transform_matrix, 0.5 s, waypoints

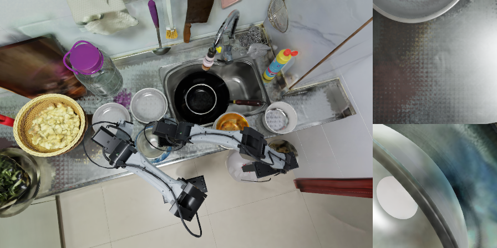R 235 266 73, 7 40 -91, -16 -90 -40, 46. L 248 446 207, 32 30 -90, -39 -82 -42, 15. Camera 56 207 1085, 23 -6 -97, -25 -97 0
right matrix: 0.985 -0.156 0.068 0.235 -0.170 -0.901 0.399 0.266 -0.001 -0.405 -0.914 0.073; gripper: 0.046
left matrix: 0.864 -0.387 0.323 0.248 -0.481 -0.823 0.302 0.446 0.150 -0.416 -0.897 0.207; gripper: 0.015

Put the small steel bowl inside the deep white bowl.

right matrix: 0.984 -0.168 0.060 0.232 -0.179 -0.907 0.381 0.263 -0.010 -0.385 -0.923 0.064
left matrix: 0.864 -0.386 0.324 0.248 -0.481 -0.823 0.302 0.446 0.150 -0.417 -0.897 0.207
